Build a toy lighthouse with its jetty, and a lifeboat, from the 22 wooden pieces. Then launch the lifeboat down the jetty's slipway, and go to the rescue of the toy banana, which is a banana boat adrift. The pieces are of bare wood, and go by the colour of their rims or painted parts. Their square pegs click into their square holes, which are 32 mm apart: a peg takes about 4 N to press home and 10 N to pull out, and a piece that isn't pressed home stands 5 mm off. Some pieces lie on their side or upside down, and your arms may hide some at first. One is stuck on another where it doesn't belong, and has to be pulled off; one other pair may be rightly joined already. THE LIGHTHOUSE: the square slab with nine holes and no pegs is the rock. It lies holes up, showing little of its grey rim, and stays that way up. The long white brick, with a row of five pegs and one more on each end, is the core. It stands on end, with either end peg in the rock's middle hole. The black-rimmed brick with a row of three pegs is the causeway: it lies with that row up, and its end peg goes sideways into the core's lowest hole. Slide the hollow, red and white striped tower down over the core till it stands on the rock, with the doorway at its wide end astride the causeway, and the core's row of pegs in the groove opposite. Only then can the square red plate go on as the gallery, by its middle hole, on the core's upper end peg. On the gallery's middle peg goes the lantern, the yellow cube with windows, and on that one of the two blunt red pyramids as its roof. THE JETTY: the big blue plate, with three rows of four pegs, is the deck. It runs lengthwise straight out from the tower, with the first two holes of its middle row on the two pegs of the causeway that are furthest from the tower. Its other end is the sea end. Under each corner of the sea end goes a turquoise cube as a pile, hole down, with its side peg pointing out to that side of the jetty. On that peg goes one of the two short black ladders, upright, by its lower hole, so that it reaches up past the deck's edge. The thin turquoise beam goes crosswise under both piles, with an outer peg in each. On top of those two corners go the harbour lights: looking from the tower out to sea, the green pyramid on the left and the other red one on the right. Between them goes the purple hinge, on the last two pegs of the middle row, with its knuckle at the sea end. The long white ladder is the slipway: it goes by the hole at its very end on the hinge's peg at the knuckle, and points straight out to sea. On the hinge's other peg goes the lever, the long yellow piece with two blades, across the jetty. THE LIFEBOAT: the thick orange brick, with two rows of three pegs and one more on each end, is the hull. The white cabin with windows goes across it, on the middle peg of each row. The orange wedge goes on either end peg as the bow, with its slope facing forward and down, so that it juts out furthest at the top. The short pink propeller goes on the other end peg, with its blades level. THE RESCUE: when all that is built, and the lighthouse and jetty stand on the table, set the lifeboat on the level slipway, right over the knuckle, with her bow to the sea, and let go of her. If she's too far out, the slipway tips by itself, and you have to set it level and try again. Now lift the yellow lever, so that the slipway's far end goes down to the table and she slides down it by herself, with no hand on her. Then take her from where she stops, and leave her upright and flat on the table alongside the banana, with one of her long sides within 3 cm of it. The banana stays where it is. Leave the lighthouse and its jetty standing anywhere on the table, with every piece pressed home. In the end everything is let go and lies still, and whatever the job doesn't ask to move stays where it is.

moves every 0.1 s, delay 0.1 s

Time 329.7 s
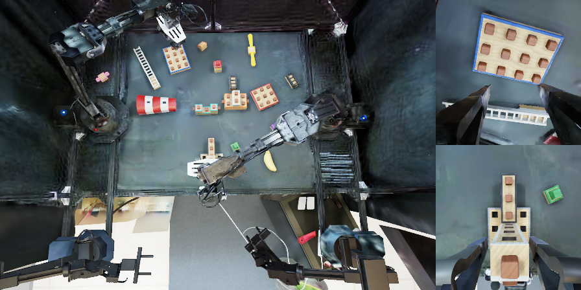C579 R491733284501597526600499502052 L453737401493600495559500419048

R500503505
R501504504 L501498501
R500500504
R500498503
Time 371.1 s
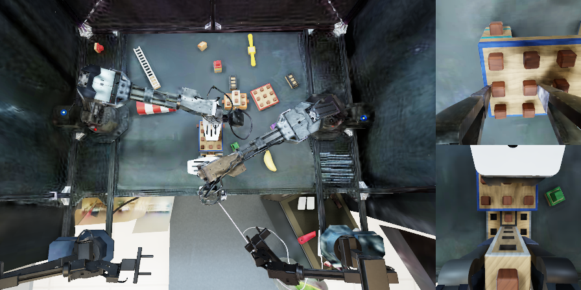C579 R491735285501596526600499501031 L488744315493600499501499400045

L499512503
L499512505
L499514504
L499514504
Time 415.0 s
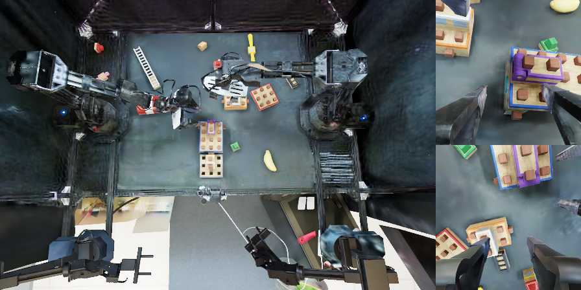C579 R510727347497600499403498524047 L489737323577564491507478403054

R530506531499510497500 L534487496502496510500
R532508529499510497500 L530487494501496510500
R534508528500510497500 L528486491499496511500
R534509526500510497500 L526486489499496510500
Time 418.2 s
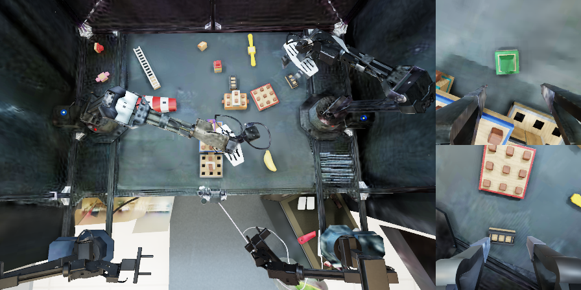C579 R574732373495600502440495580047 L514749294518598507542499409054

R504512498496500496500 L501503499
R503512499496500496500 L501501498
R503512499496500496500
R504512498496500496500 L501501501
R504512498496500496500
R503512499496500496500 L501502499
R504512499496500496500 L501502500
R504512499496500496500 L501502500
R504512499496500496500
R504512499496500496500 L501503500
R504512499496500496500 L502500498
R504512499496500496500 L501502501
R503512499496500496500 L502502500
R503512498496500496500 L503513506
R503511499496500496500 L504522510501499501500
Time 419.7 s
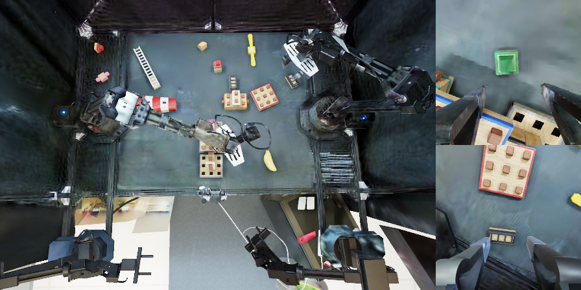C579 R574732373495600502440495580047 L515749294518598507542498409054

R503511499496500496500 L504525514502498502500
R503511499496500496500 L503526513502498502500
R503512498496500496500 L504524513502498501500
R504512499496500496500 L502517508
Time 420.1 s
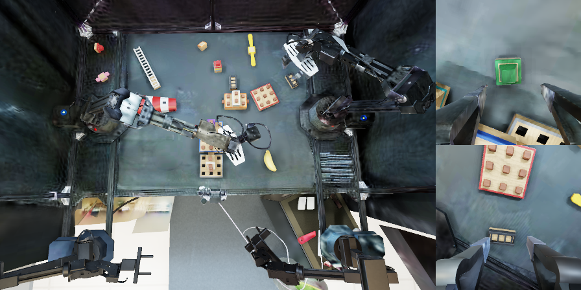C579 R574732373495600502440495580047 L516756296518598508543499410054

R503512499496500496500 L502516507
R504512498496500496500 L503515507
R503512499496500496500 L504514507
R503512499496500496500 L504511507
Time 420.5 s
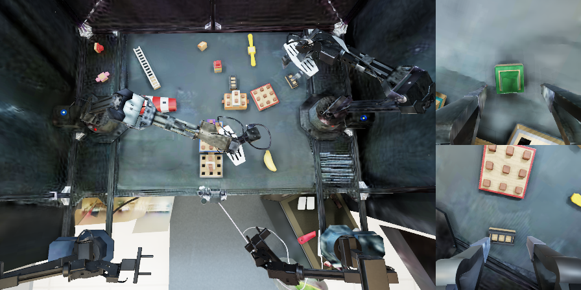C579 R574732373495600502440495580047 L517760296518598508542500409054

R504512499496500496500 L503511507
R504512498496500495500 L503513506
R503512499496500496500 L502513506
R503512498496500496500 L501514505
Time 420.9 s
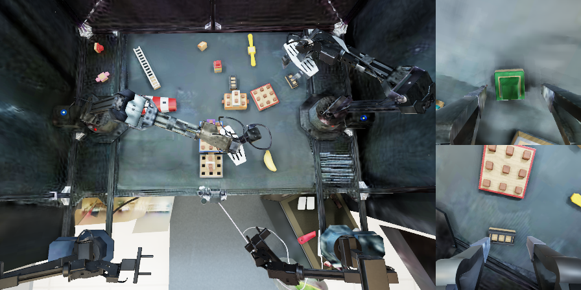C579 R574732373495600502440495580047 L518761297519598508542499409054

R503511498496500496500 L500511507
R504512498496500496500 L500510506
R504512498496500496500 L499509504500498502465
R503512498496500496500 L498510507500498502465
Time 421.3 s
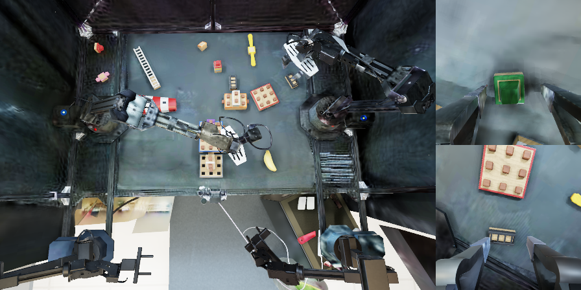C579 R574732373495600502440495580047 L518762297519598508542500409042

R504512498495500495500 L499506505500498501478
R503512498496500496500 L500505505500498501490
R503512499496500496500 L499505504500499501490
R504512499496500496500 L499506505500498501490
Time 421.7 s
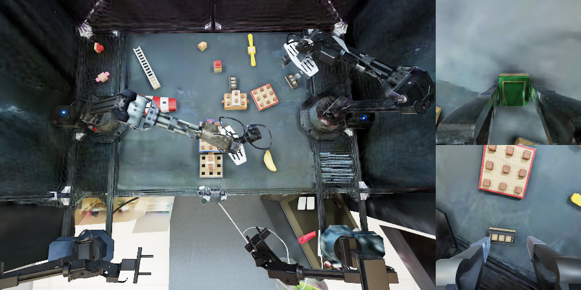C579 R574732373495600502440495580047 L518763297519598508543499410030

R504512498496500496500 L499505505
R503511499496500496500 L499505506
R504512498496500496500 L499505505
R503511498496500496500 L498506505
R504512498496500496500 L499505506
R503512498495500496500 L499505506
R504512498496500496500 L499505506
R503511499496500496500 L499505505
R503511498496499496500 L499505505
R503512498496499496500 L498506506
R503511499496500496500 L499505505
R504512498496500495500 L498506506
R503512499496500496500 L499505505
R504512498496499496500 L498505505
R504512498496500496500 L499505505
R504512498496500496500 L499504505
R504512498496500495500 L498506506
R503512499496500495500 L499505505
R503512499496499496500 L499506506
R504512498495500495500 L499505505
R503512499496500496500 L499505506
R503512498495500496500 L499491505
R503512499496500496500 L499477503500500501490
R503512499496500496500 L494461509500502501490
R503511499496500496500 L491446513500505500490
R503511499496500496500 L486435516499508498490
R503512499496500495500 L481436521499510498490
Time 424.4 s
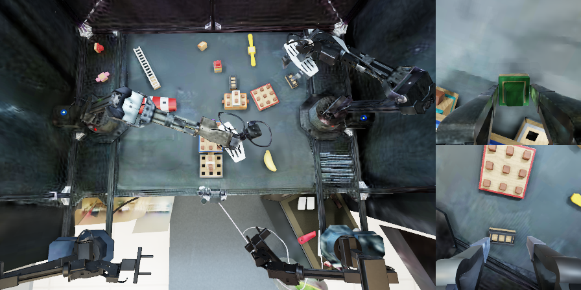C579 R574732373495600502440495580047 L514751300516598507538501407030

R503511499496499496500 L474443523499511499490
R503511499496499496500 L469447525499512499490
R503511499496500496500 L466461524499512499490
R503511499496500496500 L464473522499513499490
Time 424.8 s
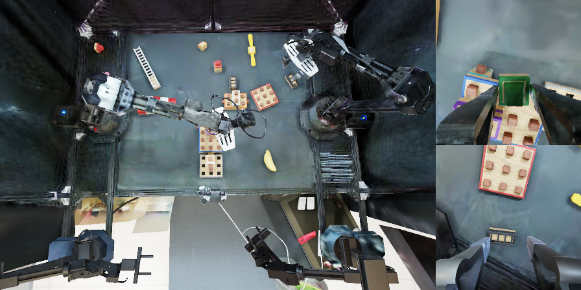C579 R574732373495600502440495580047 L504735308516599504524500403030

R503512499496500496500 L468482519499511498490
R503511499496500496500 L468494517499510498490
R504512499496500495500 L467503516499510498490
R503511499496500496500 L468507516500509499490
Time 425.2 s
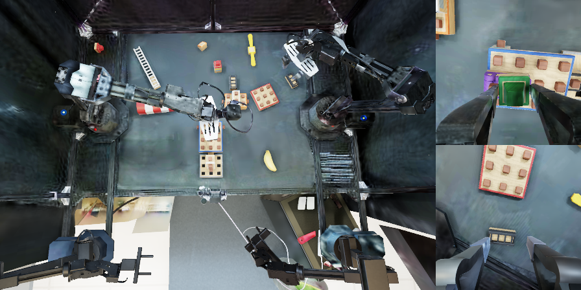C579 R574732373495600502440495580047 L491733315517598500510499400030

R503512499496500496500 L474510513500507499490
R503511499496500496500 L481514509500505499490
R503511499496500496500 L485514506500504499490
R502511498496500496500 L489511504500503499490
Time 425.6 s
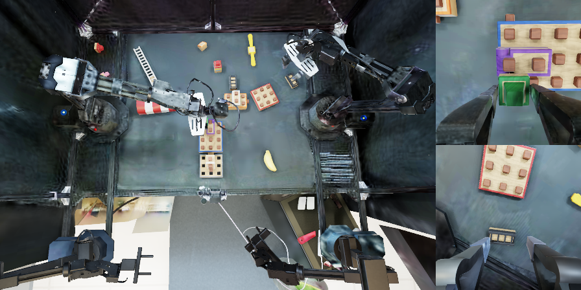C579 R574732373495600502440495580047 L483738319518598499503499400030

R503512498496500496500 L494509503
R503511498496500496500 L497509502
R502512498496500496500 L500508501
R503512499496500496500 L499508501
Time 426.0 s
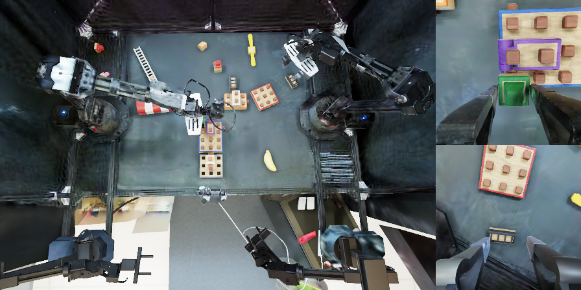C579 R574732373495600502440495580047 L481741319519598499502499400030

R504512498495499495500 L500509501500500501490
R503511499496500496500 L499510501
R503511499496500496500 L500510502
R502512499496500496500 L499509500
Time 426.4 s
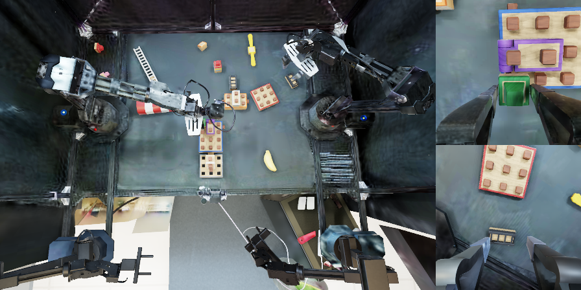C579 R574732373495600502440495580047 L481742319519598499502498400030

R503511499496500496500 L499507500
R503511499496500496500 L499506501
R503512499496500496500 L499506501
R503511498496500496500 L499506501
R503511499496500496500 L500505500
R503511499496500496500 L500504500
R503511499496500496500 L500505500
R503512499496500496500 L500505501
R503511499496500496500 L499505501
R503511499496500496500 L499506501
R503512499496500496500 L499506500
R502511498496500496500 L500506500
R503512498495500496500 L500506501
R503511499496500496500 L499505501
R503511499496500496500 L500505500
R503511499496500496500 L500504500
R503511499496500496500 L500505500
R503511499496500496500 L499506500
R503511499496500496500 L500505501
R503511499496499495500 L499506501
R503511499496500496500 L499505501
R503511499496500496500 L501505499499498501490
R503512498496500496500 L502505497498497500490
R503512498496500496500 L503505499
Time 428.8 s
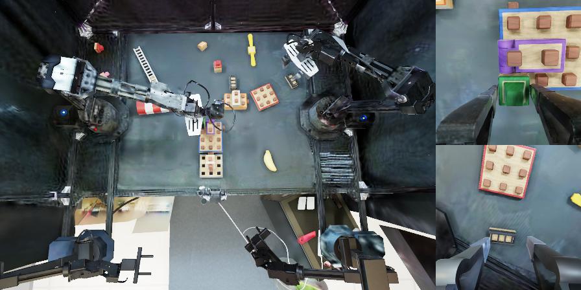C579 R574732373495600502440495580047 L482743319520598498503498400030

R504511498496500495500 L503506500500499500490
R503512498496500496500 L502507500
R504512498496500496500 L501508501
R502511498496500496500 L501508500
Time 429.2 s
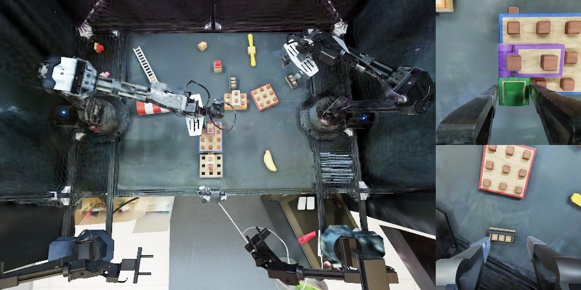C579 R574732373495600502440495580047 L482743319521598498504497400030

R503511499496499496500 L502507499
R503512498496499496500 L501508500
R503512498496500496500 L500508499
R503511499496500496500 L500508500
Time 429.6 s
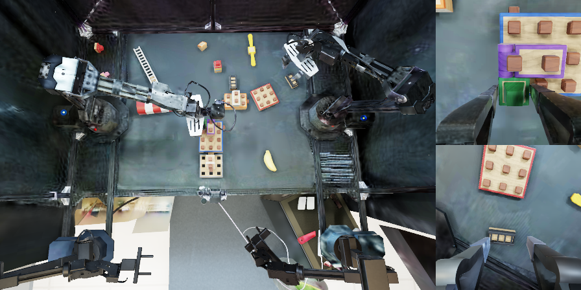C579 R574732373495600502440495580047 L483744319521598498504497400030

R503511498496500496500 L500508500
R503511498496500496500 L499509499
R503512498496500496500 L500508500500500501490
R503512498495500496500 L498513500500500502490
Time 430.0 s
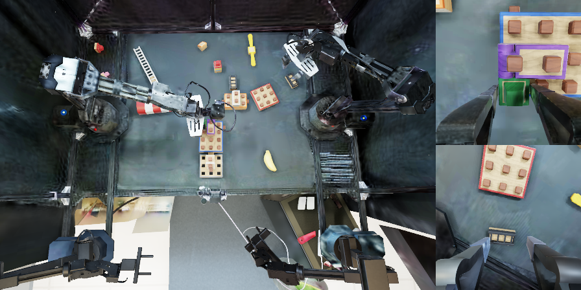C579 R574732373495600502440495580047 L483745319521598498504497400030

R503511499496500496500 L494517500500500503490
R503511499496500496500 L494515500500500504490
R504512499496500495500 L494515499500500504490
R503511499496500496500 L491517499501501506490
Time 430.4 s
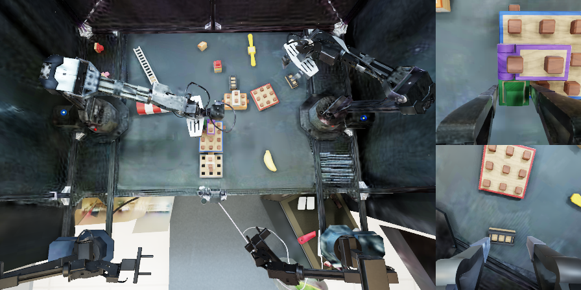C579 R574732373495600502440495580047 L483746319522598498504497400030

R503512498496500496500 L491517498501501506490
R503511499496500496500 L493514499500501505490
R503512499496500495500 L492515499500500505490
R503512498495500495500 L492514499500500505490
R503512499496500496500 L493513499501500505490
R503511499496500496500 L493514500501500505490
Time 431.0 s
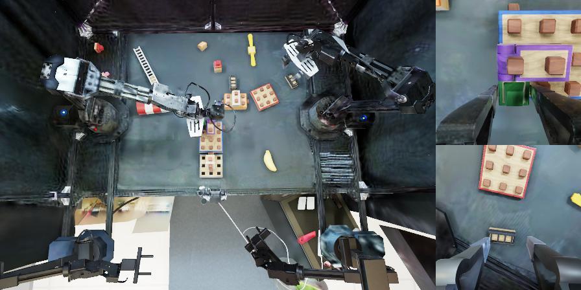C579 R574732373495600502440495580047 L483746319521598498504497400030

R503511498496500496500 L493514499501501504490
R503511499496500496500 L494513499501501504490
R503511498496499496500 L497508500501500503490
R503511498496500496500 L500503501501500501490
R504511499496500496500 L499504500
R503511499496500496500 L499505500
R503511499496500496500 L499505500
R502511498496500496500 L499505500
R503511499496500496500 L499505500
R503511498496500496500 L499504500
R503511499496500496500 L499505501
R503511499496500496500 L500504500
R503511499496500496500 L499504500
R503512498496500496500 L499506501
R503511498496500496500 L499504500
R503512498496500496500 L498506500
R503512499496500496500 L498506500
R503511499496500496500 L499506501
R503511498496500496500 L499506501
R503511498496499496500 L499505501
R503512498496500496500 L498506501
R503511498496500496500 L499505501
R503511499496500496500 L499505500
R503511499496500496500 L499504501
R503511498496500496500 L499505500
R503511499496500496500 L499506500
R503511498496499496500 L499505500
R503511499496500496500 L500499500500501500490
R503511499496500496500 L502493499
R503511498496500496500 L502489499
R502511498496500496500 L502487500
R503511498496500496500 L502490499
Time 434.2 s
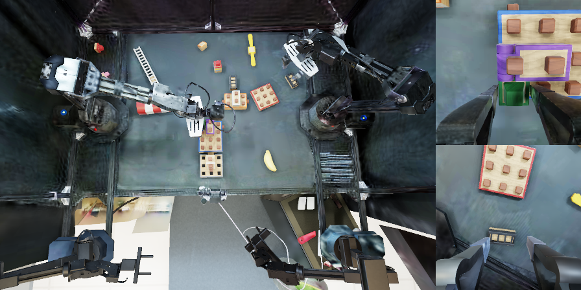C579 R574732373495600502440495580047 L482746319519598498504497400030

R504512498496500496500 L504490499
R503511499496500496500 L505492499
R503512499496500496500 L506491499
R503512498496500496500 L506490500500500497490
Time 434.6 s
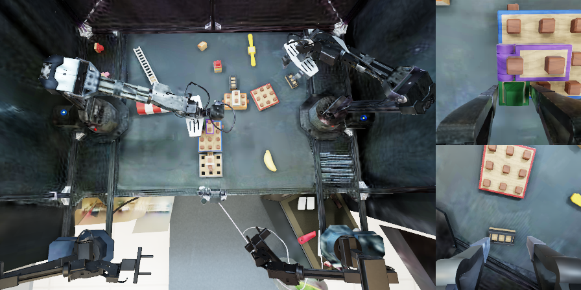C579 R574732373495600502440495580047 L481745319519598498504497400030

R503511499496500496500 L506491499
R503512499496500496500 L505491499
R503512498496499495500 L505492500
R503512499496500496500 L505492499
R503512498496500496500 L505492499
R503512498495500496500 L505492499
R504512498495500495500 L506491499
R504512498496500495500 L506491499
R503511499496500496500 L505491499
R503511499496500496500 L505492499
R503511498496500496500 L505491500
R503511499496500496500 L504499500
R503511499496500496500 L502507500500500499490
R502511499496500496500 L502508500
R503511499496500496500 L500509501
R503511499496500496500 L500508500500500501514
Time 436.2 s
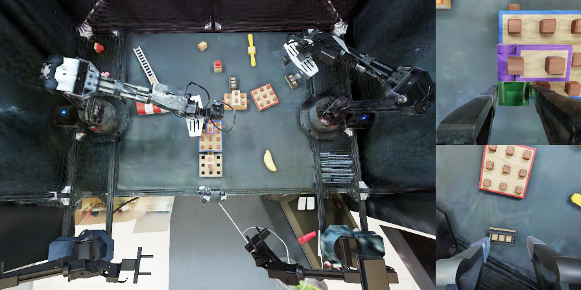C579 R574732373495600502440495580047 L482746319521598498504497400030

R503512498496500496500 L499507499500500502508
R503511498496500496500 L500506499
R503511499496500496500 L499506497
R503512498496500496500 L500506496
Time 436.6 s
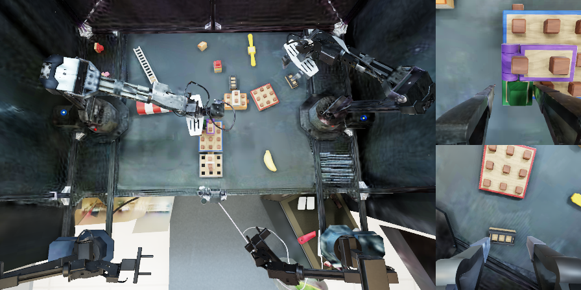C579 R574732373495600502440495580047 L482746320521598499505498400038

R503511498496500496500 L500505496
R503512498496500496500 L500505497
R503512499496500496500 L499490495500501500500
R503511499496500496500 L496475493499501499500
R503511498496500496500 L494473508500494501500
R503511499496500496500 L494473524501487501500
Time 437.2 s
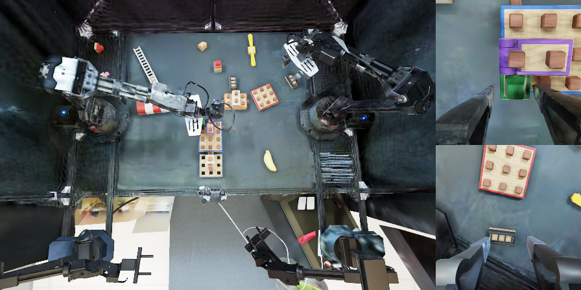C579 R574732373495600502440495580047 L480743319519598499506497400038

R503512499496500496500 L496482523501488501500
R504512498496500495500 L496493529502486503500
R503511498496500496500 L495500534503483504500
R503511499496500496500 L493502540503480505517
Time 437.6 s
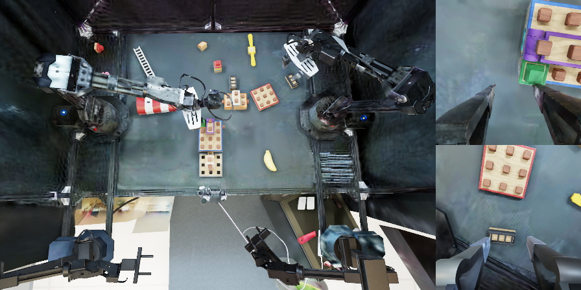C579 R574732373495600502440495580047 L478740328514599504524500403038

R503511499496500496500 L492501541503480505517
R503511499496500496500 L491502539503480505510
R503511499496500496500 L490502538504479505500
R503511499496500496500 L488502538504479505500
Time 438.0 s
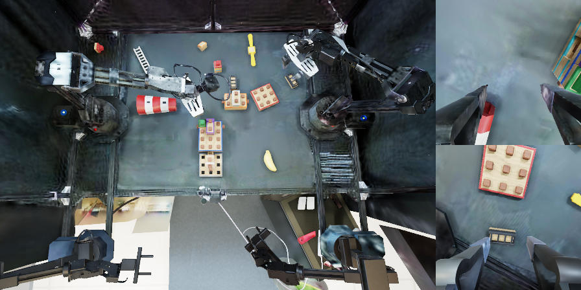C579 R574732373495600502440495580047 L475741341507599510548505412054

R503511498496500496500 L487501538504479505500
R503511499496500496500 L486500538504479505500
R503511499496500496500 L485500537504479505500
R503511498496500496500 L484501537505479505500
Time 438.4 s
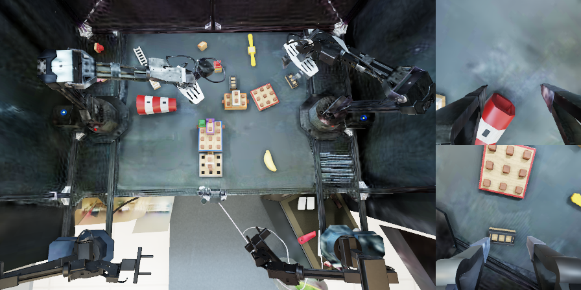C579 R574732373495600502440495580047 L471741353498599515568512428054

R504512498496500496500 L484500536505479504500
R503511499496499496500 L482500535505479504500
R503512499496500496500 L482499534505480504500
R503511499496500496500 L488499524504487503500
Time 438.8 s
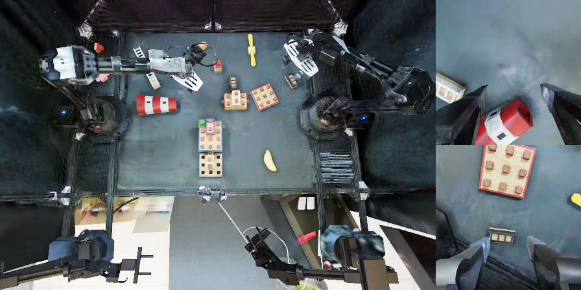C579 R574732373495600502440495580047 L465742364489598518583519448054

R503512499496500495500 L490498521504488503500
R503511499496500496500 L489498519504488503500
R503511499496500496500 L488499521504487503500
R502511499496500496500 L492499516503491502500
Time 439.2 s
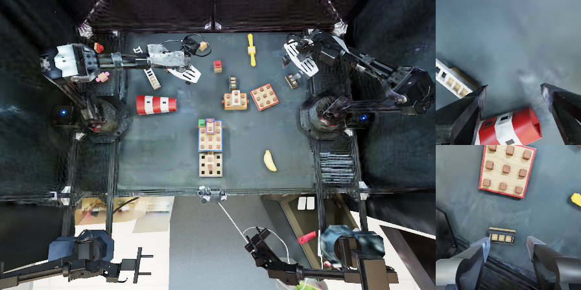C579 R574732373495600502440495580047 L462742371483597520589523461054

R503511498496500496500 L493499514503493502500
R503511498496500496500 L494498511503494502500
R503511499496500496500 L494499511503494502500
R503511499496500496500 L494500511502494502500
